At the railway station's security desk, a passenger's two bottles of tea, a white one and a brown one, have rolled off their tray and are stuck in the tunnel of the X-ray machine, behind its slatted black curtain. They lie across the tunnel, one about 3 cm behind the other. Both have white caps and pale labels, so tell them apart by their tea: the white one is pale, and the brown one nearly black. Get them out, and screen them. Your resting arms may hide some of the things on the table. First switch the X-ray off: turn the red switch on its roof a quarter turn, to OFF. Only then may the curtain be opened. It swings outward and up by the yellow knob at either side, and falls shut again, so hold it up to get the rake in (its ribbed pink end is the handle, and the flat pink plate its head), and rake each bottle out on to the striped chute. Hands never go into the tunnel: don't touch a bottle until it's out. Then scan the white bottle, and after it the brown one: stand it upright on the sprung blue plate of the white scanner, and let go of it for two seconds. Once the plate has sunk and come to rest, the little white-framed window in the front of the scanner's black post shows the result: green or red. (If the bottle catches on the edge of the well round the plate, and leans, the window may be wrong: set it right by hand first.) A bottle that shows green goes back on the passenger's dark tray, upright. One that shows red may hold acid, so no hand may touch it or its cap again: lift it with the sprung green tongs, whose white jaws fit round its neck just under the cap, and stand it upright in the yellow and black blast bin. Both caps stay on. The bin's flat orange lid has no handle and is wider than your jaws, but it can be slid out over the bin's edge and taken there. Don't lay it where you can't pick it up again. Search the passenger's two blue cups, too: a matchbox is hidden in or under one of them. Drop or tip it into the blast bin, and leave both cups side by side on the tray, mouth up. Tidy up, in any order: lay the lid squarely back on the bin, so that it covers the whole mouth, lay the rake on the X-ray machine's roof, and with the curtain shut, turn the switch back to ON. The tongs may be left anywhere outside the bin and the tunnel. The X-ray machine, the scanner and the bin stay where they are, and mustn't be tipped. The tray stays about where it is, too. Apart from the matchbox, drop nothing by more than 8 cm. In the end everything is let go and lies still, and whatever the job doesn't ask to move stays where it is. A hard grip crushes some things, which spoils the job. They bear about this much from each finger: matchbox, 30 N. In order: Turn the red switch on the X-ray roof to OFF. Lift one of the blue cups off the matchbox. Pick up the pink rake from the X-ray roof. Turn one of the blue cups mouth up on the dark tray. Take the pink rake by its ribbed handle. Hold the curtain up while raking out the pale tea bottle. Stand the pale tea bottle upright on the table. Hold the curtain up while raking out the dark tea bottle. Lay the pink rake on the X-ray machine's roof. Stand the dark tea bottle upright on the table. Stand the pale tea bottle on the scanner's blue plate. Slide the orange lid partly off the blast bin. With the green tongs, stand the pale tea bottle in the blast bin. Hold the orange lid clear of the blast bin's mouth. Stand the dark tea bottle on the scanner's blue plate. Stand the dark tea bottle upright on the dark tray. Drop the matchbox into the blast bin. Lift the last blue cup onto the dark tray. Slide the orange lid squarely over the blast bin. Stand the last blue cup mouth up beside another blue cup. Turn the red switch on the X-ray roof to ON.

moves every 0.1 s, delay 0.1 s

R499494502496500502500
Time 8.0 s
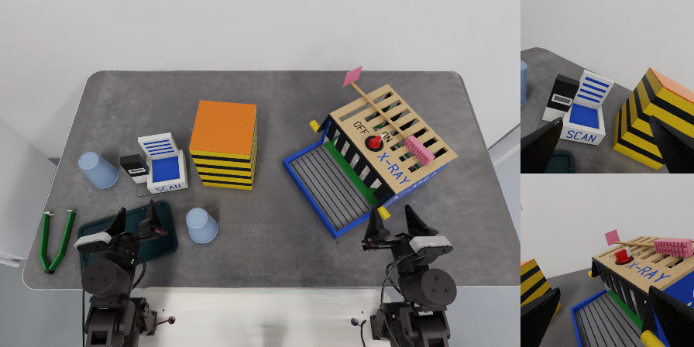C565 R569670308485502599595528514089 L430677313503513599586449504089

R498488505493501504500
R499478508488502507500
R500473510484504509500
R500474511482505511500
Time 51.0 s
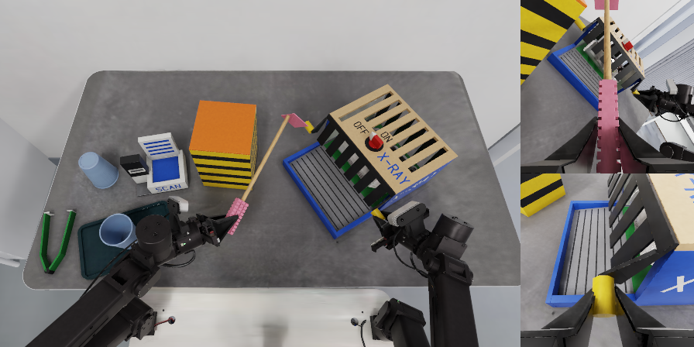C565 R573696309458561567585500553020 L488678304583529548550424459018

R490464494 L492516496512506518490
R498462499 L493515495512507518490
R504463502 L493515495511508518490
R505477503 L495510496507505512490
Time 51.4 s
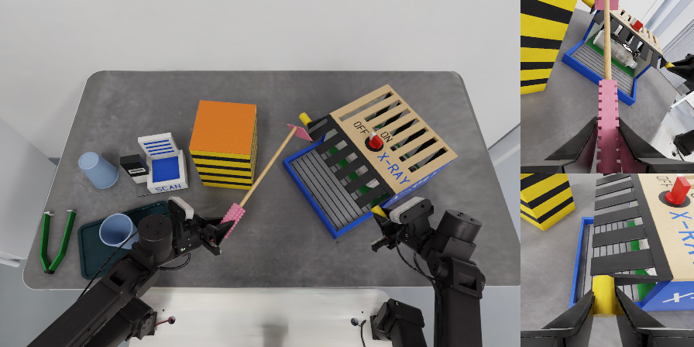C565 R569684307458560567585501553020 L485683303579539547561442446018

R508482505 L495510496507506511490
R509482506 L494511497507506512490
R509484505 L495509496506506510490
R504492503 L495511495506507512490
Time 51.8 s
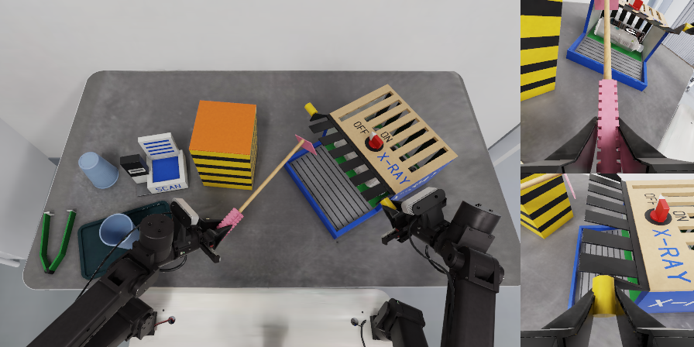C565 R572675309458561568585500552020 L482688302576547545564460434018

R501498501 L494513495508509514490
L495510496505507510490
L496510496504506509490
L496509496504506508490
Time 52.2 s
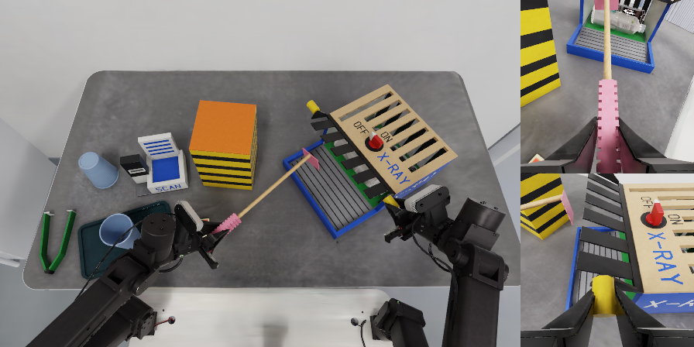C565 R573674310459561568585500552020 L480691301573553543562474426018

L496509496505507509490
L497507496503505507490
L497507496502505506490
L496507496502505507490
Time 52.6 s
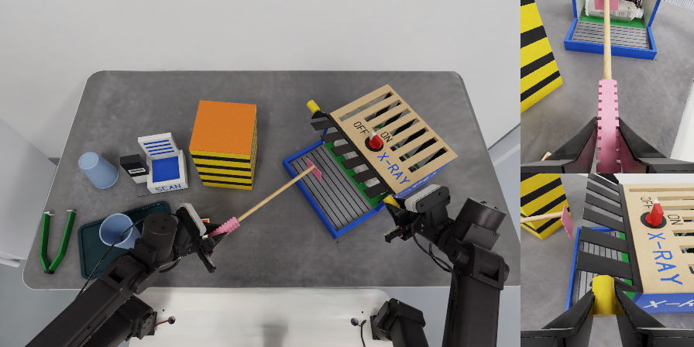C565 R573674310459561568585500552020 L478694301570558541558486420018

L497508495503507508490
L498506496502505506490
L499504497500502503490
L499502498
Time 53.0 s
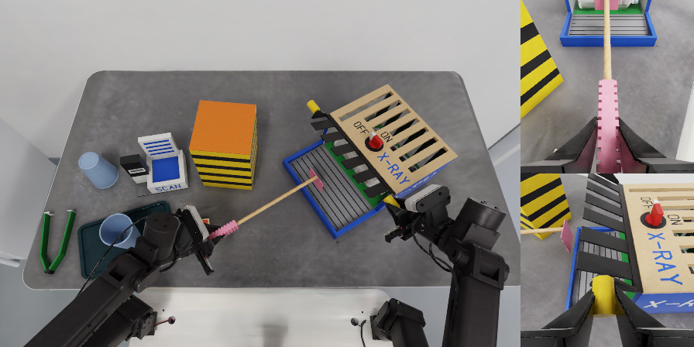C565 R573674310459561568585500552020 L477696300568562540554495416018

L500501497
L500501497
L500501497
L501501498
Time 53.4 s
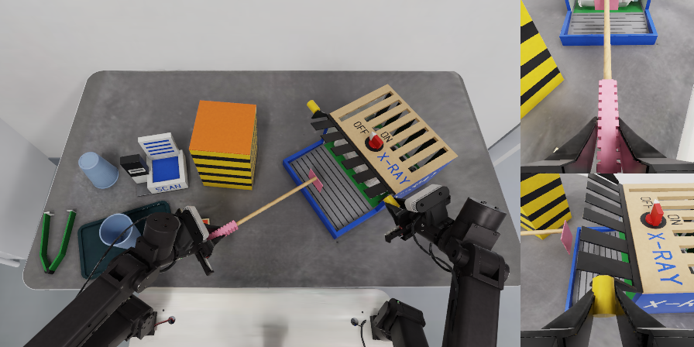C565 R573674310459561568585500552020 L477696300567562540554495416018

hold
hold
hold
hold
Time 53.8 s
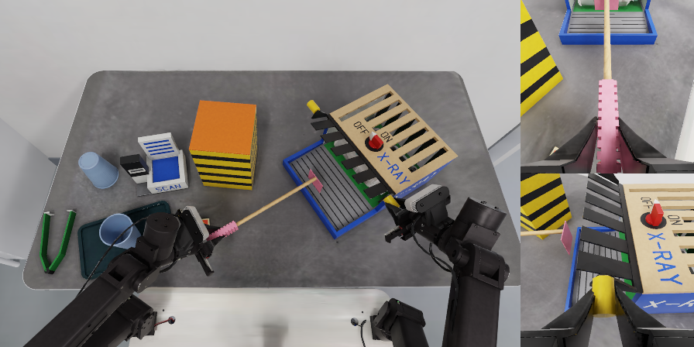C565 R573674310459561568585500552020 L477696300567563539554494416018

L507499503
L514498508
L523495516500500501490
L529492522
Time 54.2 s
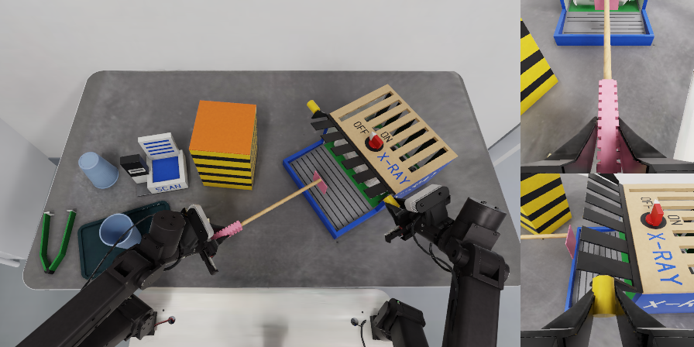C565 R573674310459561568585500552020 L481696301568564537552493415018

L526493520501499501490
L526494520501498502490
L529494521
L532494522500499502490
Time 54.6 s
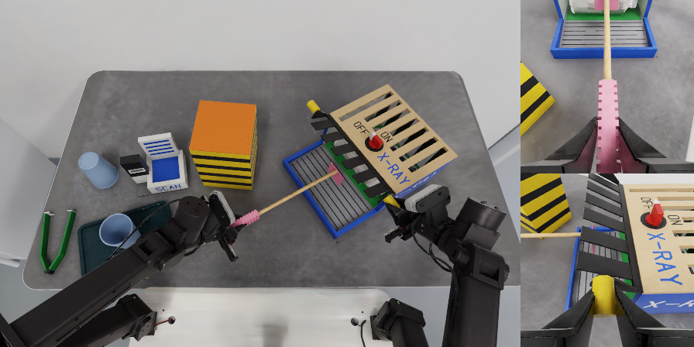C565 R573674310459561568585500552020 L492694307567565536552493415018

L519496515
L519497515500498502490
L524496518500498503490
L530495521499499503490
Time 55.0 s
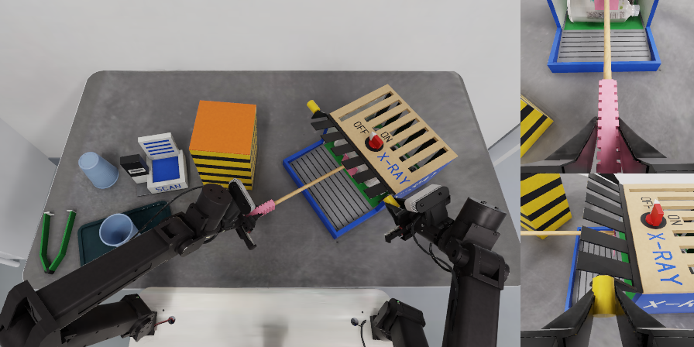C565 R573674310459561568585500552020 L501692313566566535552494415018

L517499514
L517500513499498503490
L523499517499498504490
L527497518500499503490
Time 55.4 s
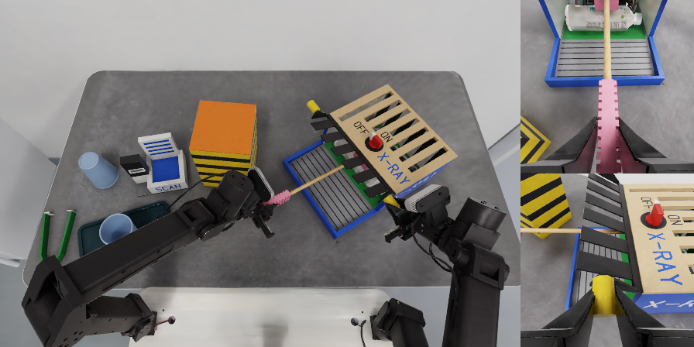C565 R573674310458561568585500552020 L511690319565568534552494415018

L524499517499499503490
L521500515499498503490
L513502511499498503490
L510502509499499503490
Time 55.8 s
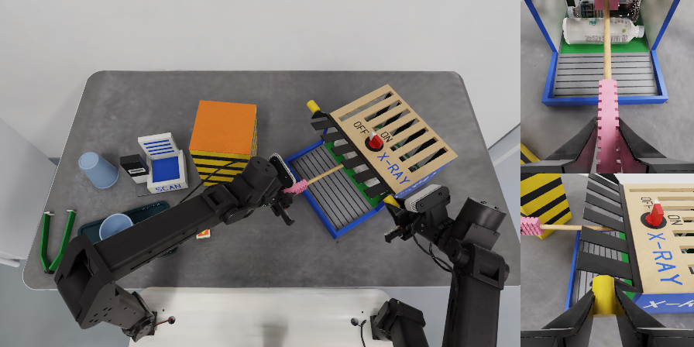C565 R573674310458561568585500553020 L521688325564569534552494415018

L510503509499499503490
L507503507
L505504505
L505503506
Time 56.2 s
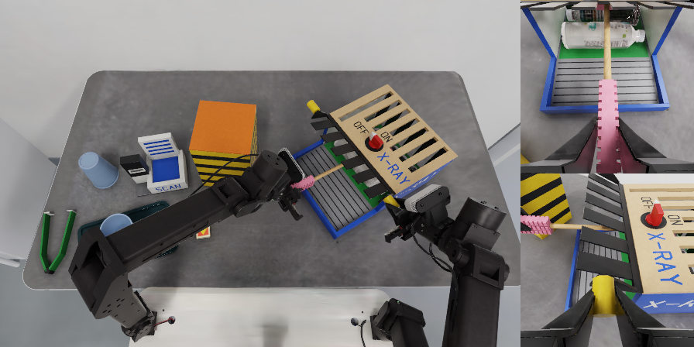C565 R573674310458561568585500553020 L524687327563570533552494415018

L505504506499498504490
L503506505498498507490
L502508504497499508490
L501510504496499508490
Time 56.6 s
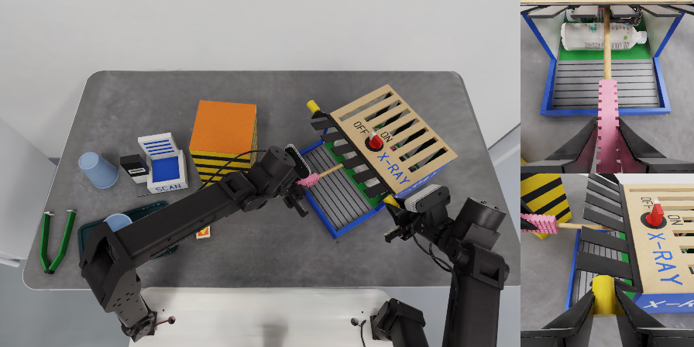C565 R573674310458561568585500553020 L527687329560573532553494415018

L501510504496499508490
L501509503497499508490
L501509503497499508490
L501509503496499508490
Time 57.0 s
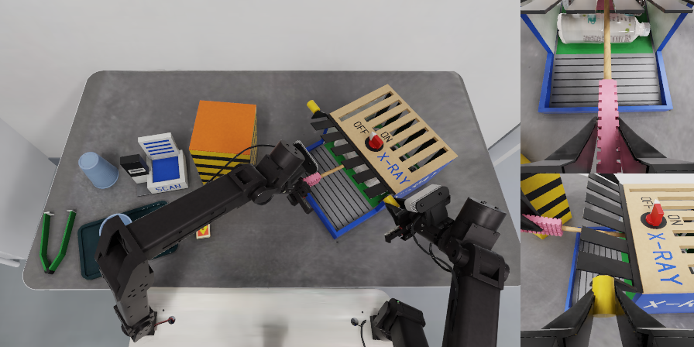C565 R573674310458561568585500553020 L528688329555578529553494415018

L499509503497499507490
L497508501499499505490
L497507501500499503490
L498506501
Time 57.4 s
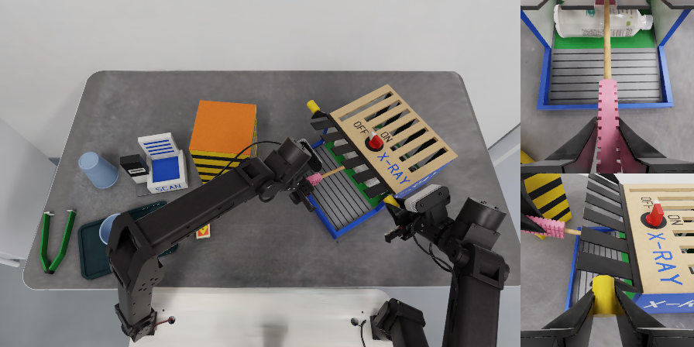C565 R573674310458561568585500553020 L529689330551582526553494416018

L498506502
L498505502
L498504501
L499503501
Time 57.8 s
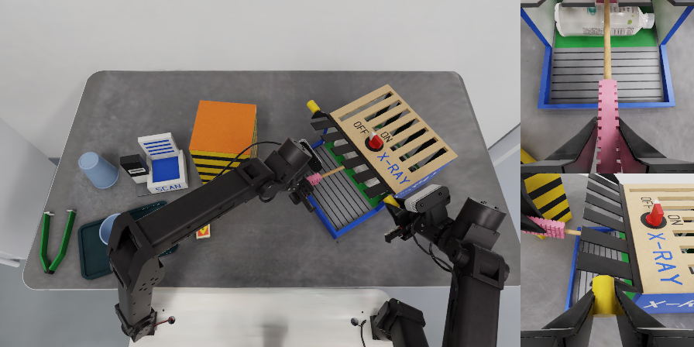C565 R573674310458561568585500553020 L528689330550582527554495416018

L499502501
L500501500
hold
hold
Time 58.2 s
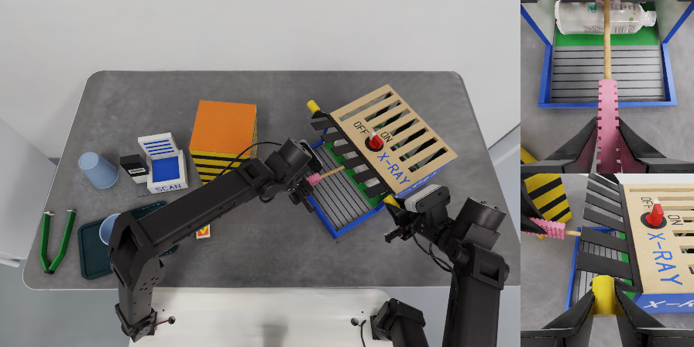C565 R573674310458561568585500553020 L528690330549583527554495416018

L493498496499500501490
L487496493499500502490
L480492489498500503490
L477489487498500504490
L473490485498500504490
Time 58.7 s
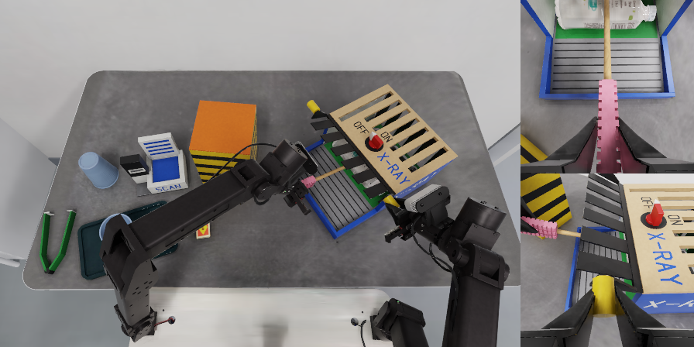C565 R573674310458561568585500553020 L524688327547584526555495416018

L469492482497500505490
L467497481497500505490
L467499481498501504490
L468500482
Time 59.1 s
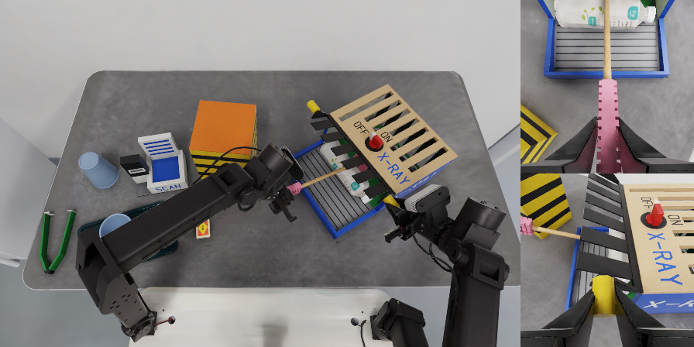C565 R573674310458561568585500553020 L514686321544587524555495417018

L470500482
L472500483
L474499484
L478498486
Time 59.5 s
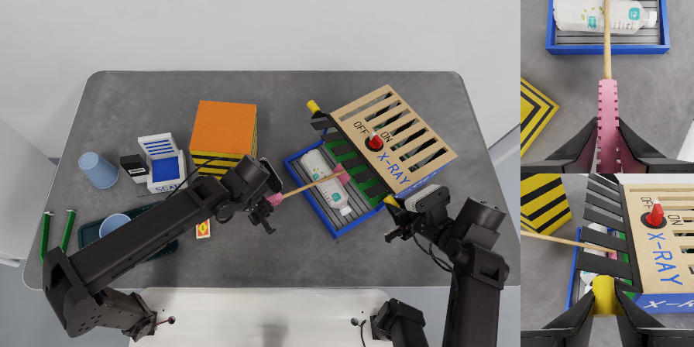C565 R573674310458561568585500553020 L503687315542588523555496417018

L483498489
L487498491
L490498492
L494497495503501494490
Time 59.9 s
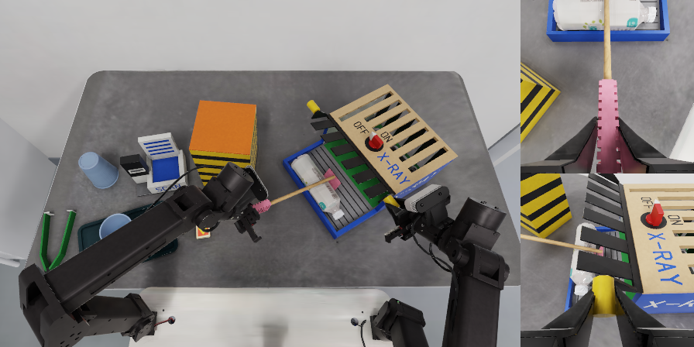C565 R573674310458561568585500553020 L495688311542588523555496417018

L496497496506501489490
L496500497507501487490
L496502497507501487490
L497503497507501489490
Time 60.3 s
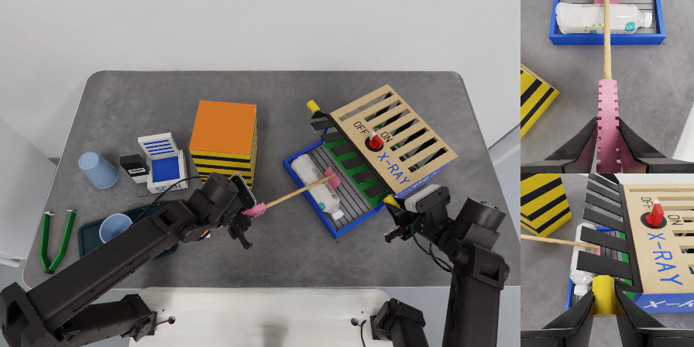C565 R573674310458561568585500553020 L492689309551582528555495417018

L499501498506501491490
L499499499505501492490
L499499498504502493490
L498500498504502493490
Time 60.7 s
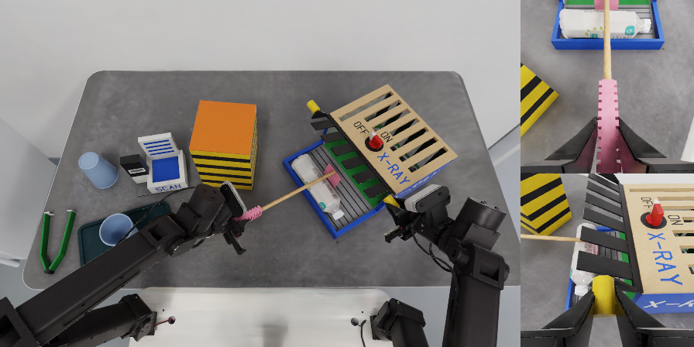C565 R573674310458561568585500553020 L491692308557575533555495416018

L499500498504502494490
L500499498504501495490
L501496499503501496490
L502495500502501497490
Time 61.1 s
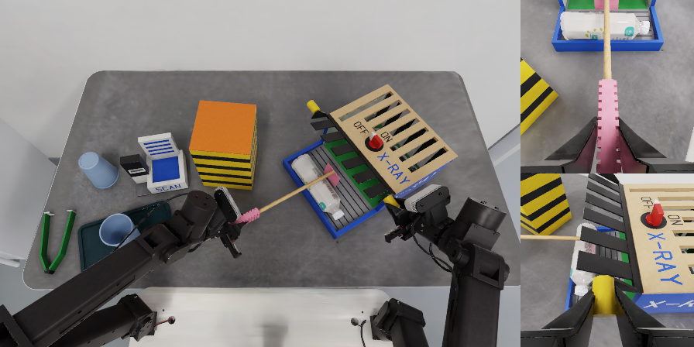C565 R573674310458561568585500553020 L490694308561571535554495416018

L502495500
L502496500
L501496499
L501496499
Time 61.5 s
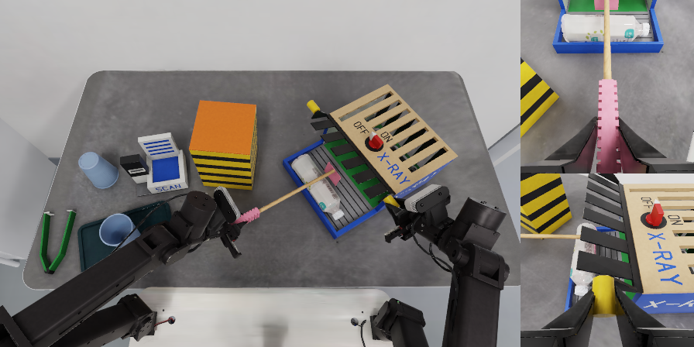C565 R573674310458561568585500553020 L490694308562570535554495416018

L501497499
L501498500
hold
hold
